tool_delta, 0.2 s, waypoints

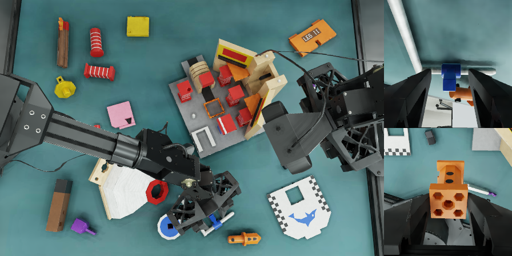R 223 541 115, 1 100 1, -40 0 92, 33. L 66 756 -39, 27 87 -42, 82 2 57, 35. Camera 784, 3 98 21, 100 -3 0

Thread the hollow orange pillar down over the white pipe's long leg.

R500500500500500500467 L491498493499498501465
